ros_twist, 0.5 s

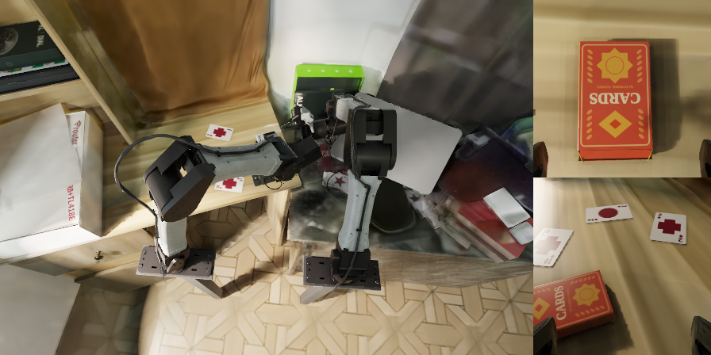R 388 -56 79, -8 93 -36, 100 8 -2, 80. L 283 -16 70, 49 19 -85, 39 -92 3, 89. Camera -153 -23 848, 46 2 -89, 6 -100 1

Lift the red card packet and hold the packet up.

right_twist: {linear: {x: 0.000, y: 0.000, z: 0.000}, angular: {x: 0.00, y: 0.00, z: 0.00}}
right_gripper: {position: 0.080}
left_twist: {linear: {x: 0.017, y: 0.000, z: -0.058}, angular: {x: -0.01, y: 0.00, z: 0.00}}
left_gripper: {position: 0.090}
